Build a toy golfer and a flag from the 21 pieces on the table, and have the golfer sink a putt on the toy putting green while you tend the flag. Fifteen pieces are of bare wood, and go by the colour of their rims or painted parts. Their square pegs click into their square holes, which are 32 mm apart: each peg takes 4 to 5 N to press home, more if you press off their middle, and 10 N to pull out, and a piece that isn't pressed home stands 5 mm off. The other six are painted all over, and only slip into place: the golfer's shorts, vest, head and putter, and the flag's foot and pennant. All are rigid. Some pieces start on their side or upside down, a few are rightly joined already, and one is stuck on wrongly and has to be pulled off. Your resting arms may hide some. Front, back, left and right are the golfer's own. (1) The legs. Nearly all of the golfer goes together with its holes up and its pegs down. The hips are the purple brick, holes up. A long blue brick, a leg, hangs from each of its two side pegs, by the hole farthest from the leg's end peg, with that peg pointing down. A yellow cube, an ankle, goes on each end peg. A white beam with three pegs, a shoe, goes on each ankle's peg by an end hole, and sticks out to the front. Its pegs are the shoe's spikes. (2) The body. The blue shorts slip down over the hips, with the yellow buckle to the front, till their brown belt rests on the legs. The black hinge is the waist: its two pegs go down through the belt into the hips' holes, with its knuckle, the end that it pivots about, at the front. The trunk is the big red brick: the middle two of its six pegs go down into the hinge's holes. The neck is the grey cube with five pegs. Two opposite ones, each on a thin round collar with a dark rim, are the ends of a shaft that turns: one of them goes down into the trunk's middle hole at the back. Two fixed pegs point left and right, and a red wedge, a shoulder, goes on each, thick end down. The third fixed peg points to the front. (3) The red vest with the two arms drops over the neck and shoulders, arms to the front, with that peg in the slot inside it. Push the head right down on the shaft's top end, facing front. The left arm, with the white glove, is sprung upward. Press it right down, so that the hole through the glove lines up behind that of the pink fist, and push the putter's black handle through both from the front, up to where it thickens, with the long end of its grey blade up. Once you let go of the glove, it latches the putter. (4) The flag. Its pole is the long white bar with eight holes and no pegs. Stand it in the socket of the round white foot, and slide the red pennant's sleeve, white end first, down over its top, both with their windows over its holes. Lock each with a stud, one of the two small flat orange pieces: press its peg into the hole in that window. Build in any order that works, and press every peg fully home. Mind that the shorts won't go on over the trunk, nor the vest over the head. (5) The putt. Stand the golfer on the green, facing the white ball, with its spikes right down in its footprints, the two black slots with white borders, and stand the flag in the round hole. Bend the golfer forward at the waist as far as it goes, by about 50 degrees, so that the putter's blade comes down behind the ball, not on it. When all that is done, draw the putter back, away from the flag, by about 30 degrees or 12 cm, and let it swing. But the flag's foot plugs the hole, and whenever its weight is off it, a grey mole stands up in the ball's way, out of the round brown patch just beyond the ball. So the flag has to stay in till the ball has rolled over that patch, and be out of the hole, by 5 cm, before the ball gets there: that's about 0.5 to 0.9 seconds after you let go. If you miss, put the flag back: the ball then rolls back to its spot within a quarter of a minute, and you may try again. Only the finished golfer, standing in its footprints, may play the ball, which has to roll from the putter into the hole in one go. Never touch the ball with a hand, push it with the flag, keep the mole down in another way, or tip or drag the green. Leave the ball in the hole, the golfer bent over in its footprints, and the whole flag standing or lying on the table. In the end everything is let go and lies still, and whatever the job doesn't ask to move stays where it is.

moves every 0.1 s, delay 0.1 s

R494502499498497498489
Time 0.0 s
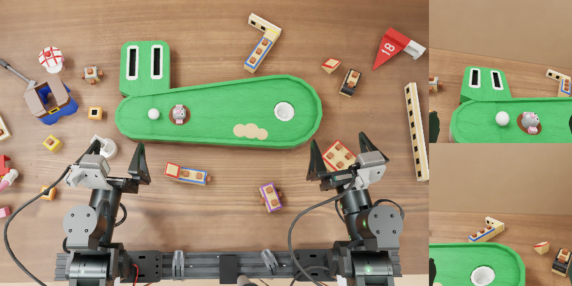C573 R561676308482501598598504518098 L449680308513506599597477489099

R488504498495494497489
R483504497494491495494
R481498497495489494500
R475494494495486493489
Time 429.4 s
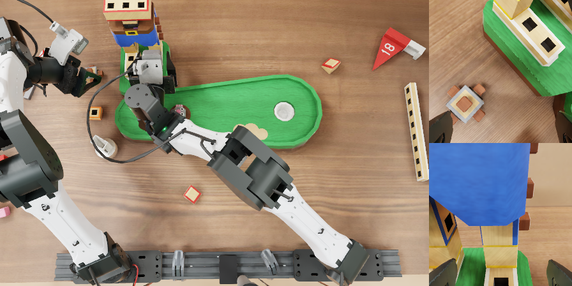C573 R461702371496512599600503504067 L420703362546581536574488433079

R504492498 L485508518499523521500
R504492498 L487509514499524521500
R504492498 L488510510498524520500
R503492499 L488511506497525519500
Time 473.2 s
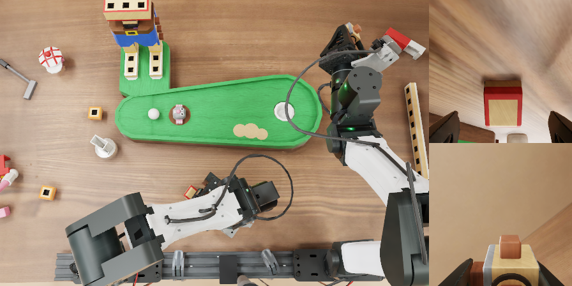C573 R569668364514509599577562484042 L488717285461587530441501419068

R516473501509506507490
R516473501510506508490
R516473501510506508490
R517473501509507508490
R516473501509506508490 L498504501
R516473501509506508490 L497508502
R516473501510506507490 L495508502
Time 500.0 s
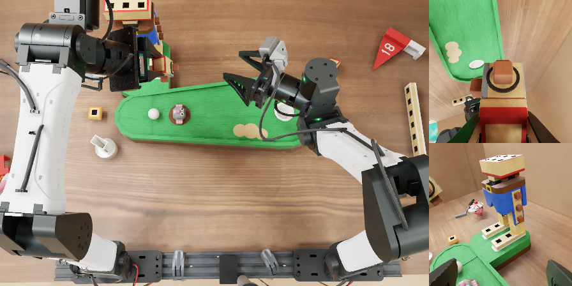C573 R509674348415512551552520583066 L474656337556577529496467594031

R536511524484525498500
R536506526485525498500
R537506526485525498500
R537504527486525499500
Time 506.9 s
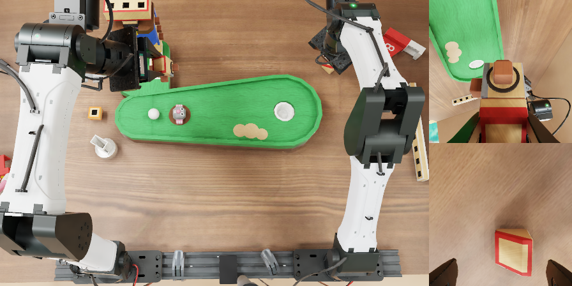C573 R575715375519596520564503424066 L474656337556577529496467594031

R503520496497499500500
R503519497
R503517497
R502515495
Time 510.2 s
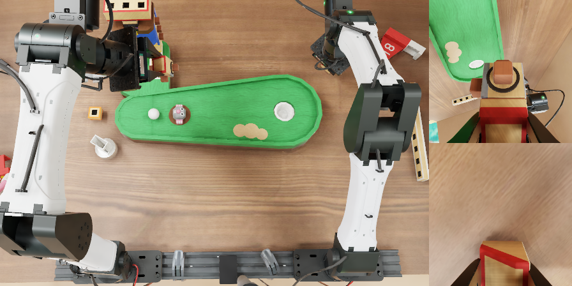C573 R576722374519597517565501424031 L474656337556577529496467594031

R499490500 L501497500504503500490
R499481499501500501490 L502493499508506500490
R498472500 L503491497511509500490
R497463502504499502490 L504489495513511500490
R489458497505497505490 L504492496515514500490
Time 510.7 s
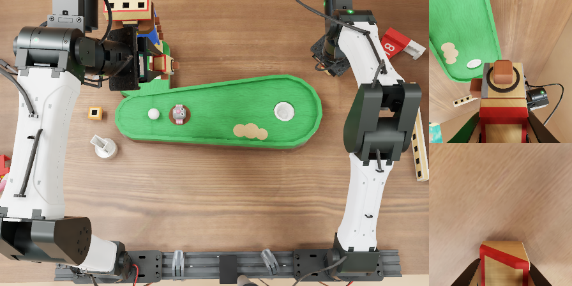C573 R576722371519597513565497424031 L475654337558575533501459591031

R481453492506495509490 L504496498518516501490
R472446487508492513490 L503500499518517502490
R465445485509489516490 L502500498517516503490
R466453487509489516490 L502499498514514503490
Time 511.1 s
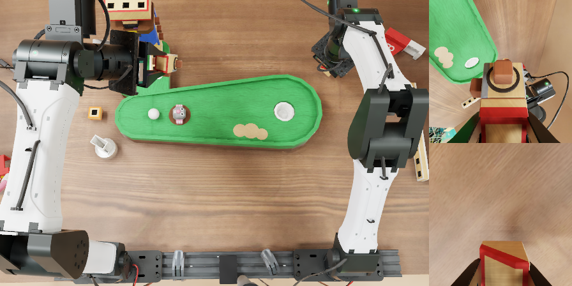C573 R572713367510598516569505427031 L476653337562569537515443581031

R464456487509489517490 L502498498515513503490
R461458484508488518490 L501498499516513503490
R461459483508488517490 L501499498514512502490
R459455484509488518490 L501499498515513503490
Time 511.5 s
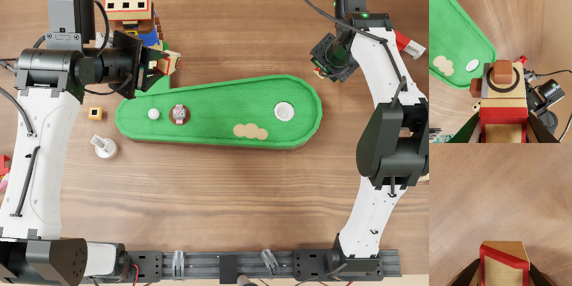C573 R565706361494598520573518434031 L477653337565565540525433569031

R457454482510487519490 L501499498516513503490
R460456483509488518490 L501499497515512503490
R459455481509488519490 L501498496515512503490
R458455479509487520490 L501498497516512503490
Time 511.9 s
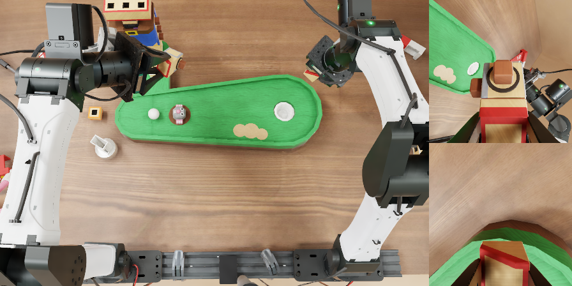C573 R556698355477595523574532441031 L477653337567561542534424555031

R460457480508487519490 L501498497515511503490
R458455480509487519490 L501499497516512503490
R457455478509487520490 L501499496517512504490
R459457477508487519490 L500499496516511504490
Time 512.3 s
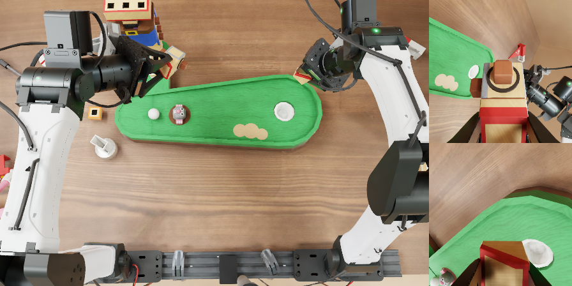C573 R547690349460588524573547450031 L478653336570556544542418539031

R460455477509487520490 L501498496516511504490
R459454475509487520490 L501498496517512504490
R461456476508487519490 L501499496516511504490
R460455475509487520490 L501499495516511504490
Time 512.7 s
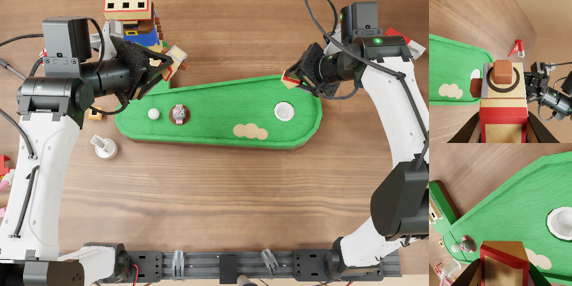C573 R539682344444580523569560459031 L478653336572552545548415521031

R459454473509487521490 L501499495517511504490
R462457473507487519490 L500499495516510504490
R461454471507487520490 L501499495517510504490
R461454470507487521490 L501499495518511504490
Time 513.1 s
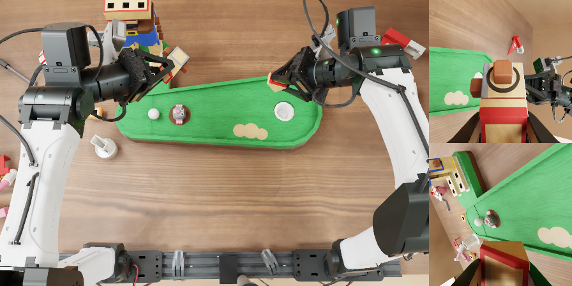C573 R530675338430569521562572469031 L479653335575547547553415502031

R463456471506488520490 L501499494516510504490
R463454469506488521490 L501499494517510505490
R463454468505487521490 L501499494518510505490
R466456467504488520490 L500500494517510505490
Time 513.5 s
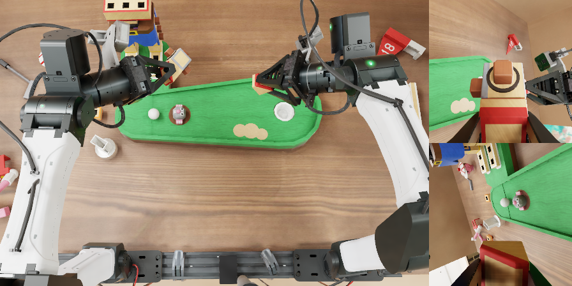C573 R520667332418555518552583480031 L479653333577543548556419483031

R466455466504487520490 L500501493516510505490
R467455463503486520490 L501502493517511505490
R469457463502486519490 L501502493516510505490
R479466470500490514490 L502507491516513506490
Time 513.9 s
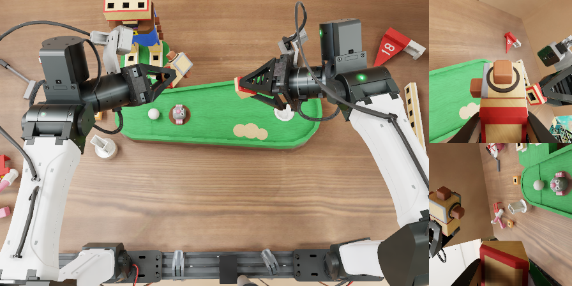C573 R511658326409540512539592490031 L480653331579539547557425466031

R489475477499493510490 L502513490515516507490
R494481483499495507490 L503517488517519507490
R495482485501496505490 L503521488517521507490
R495482486502496505490 L503519490515519505490
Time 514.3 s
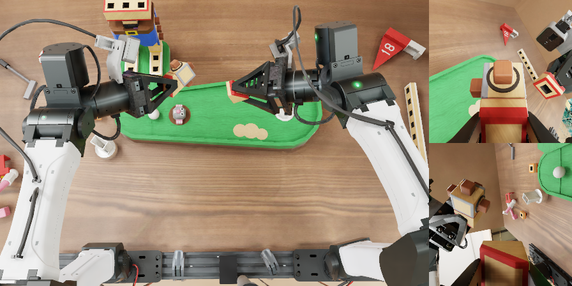C573 R509656324407536508535593488031 L480656328583538540555435447031

R496482487502496504490 L503515492514517504490
R496482487502496504490 L503510492514515502490
R496482487502496504490 L502508493513514501490
R496482487502496504490 L501508493512513500490
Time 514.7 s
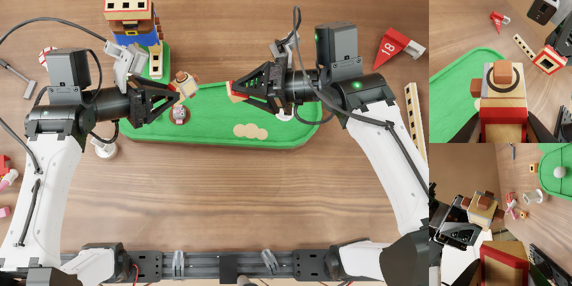C573 R509656324407536509535593489031 L481659325587537533549446432031

R496482487502496504490 L501508493511512500490
R496482487502496504490 L502507493511512499490
R496482487502496504490 L502507493511512499490
R496483488502497504490 L501507494511511498490
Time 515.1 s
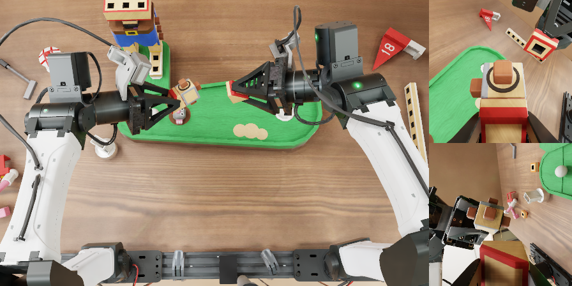C573 R509655323406534508534594490031 L482661322590535527542454422031

R497487492502498503490 L501505495512511498490
R498493496 L501504494512511497490
R499498499 L501504494512511497490
L501502493517512495490
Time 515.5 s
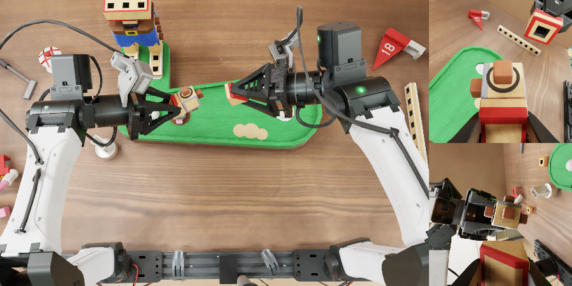C573 R508652321406532507532594491031 L482662320592533521533462414031

R499499500 L502499492521513494490
L506497493521512494490
R499499501 L508496494519510494490
L508497496513508495490
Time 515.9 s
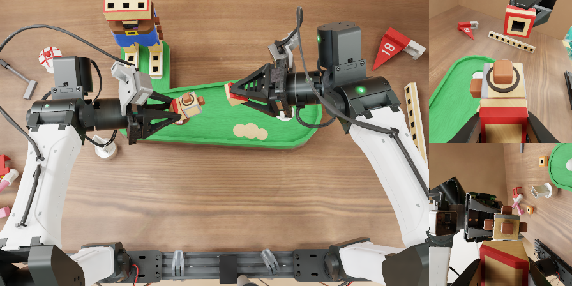C573 R508652321406532507532594491031 L483661318595526518523481405031

L508496497507505495490
L510495498504504496490
L511496497500503496490
L511495497498502496490
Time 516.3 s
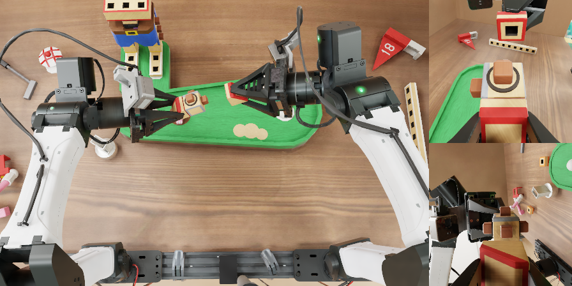C573 R508652321405532507531595491031 L485660319596523517520490402031

L510496497496502496490
L507497496495501497490
L504499496495501498490
L502499496496501498490
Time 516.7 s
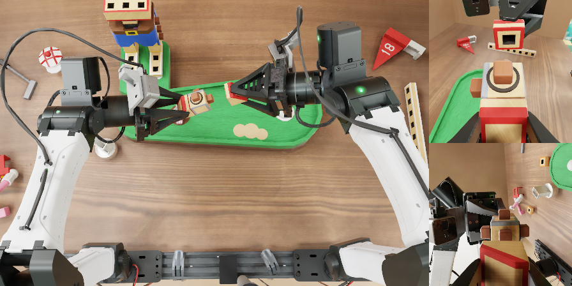C573 R508652321405532507531595491031 L487659319596522517519489402031

L502499497497501498490
L502500497497501498490
L502500497497501498490
L502500497498502498490
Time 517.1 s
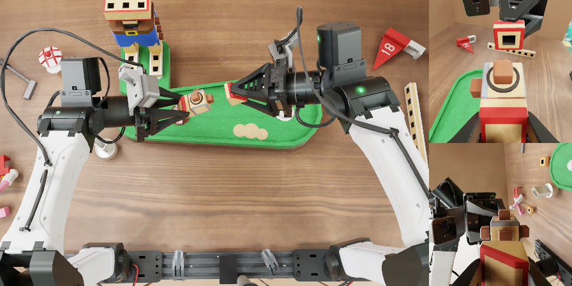C573 R508652321405532507531595492031 L487659319596522517520488403031

L502499497
L502499497
L502499498
L502499498
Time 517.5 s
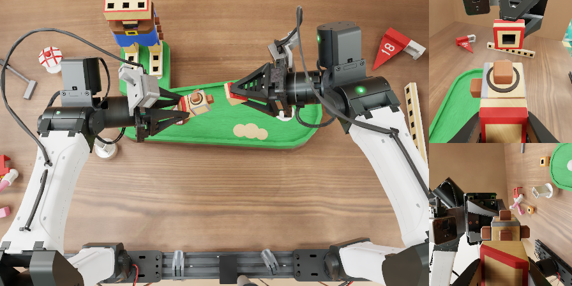C573 R508652321405532507531595492031 L487659318596522517520487403031

L502499498
L502499498
L502499498
L502499498
L502499499
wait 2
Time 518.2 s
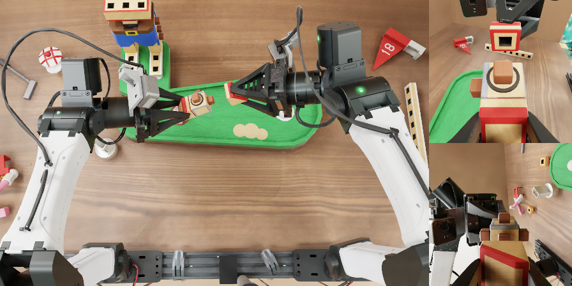C573 R508652321405532507531595492031 L487659318597520515518487403031

hold
L503499501
L506498502
L505498502
L505499502
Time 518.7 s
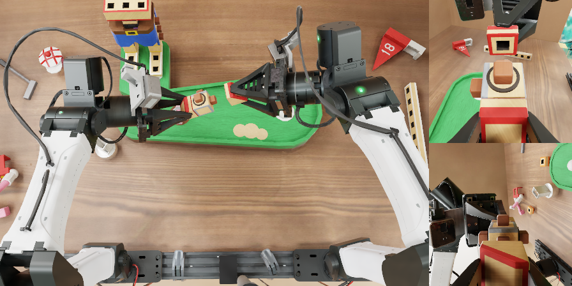C573 R508652321405532507531595492031 L489658318597520514517489402031

L506499502498500500490
L505500502
L505500502
L505500504
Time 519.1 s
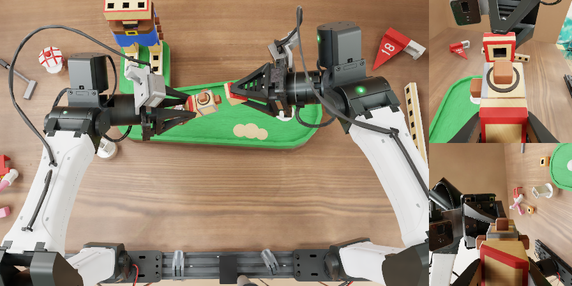C573 R508652321405532507531595492031 L491657318597519513515489402031

L505501503
L502502503497498501490
L500504502497498502490
L499504502498498502490
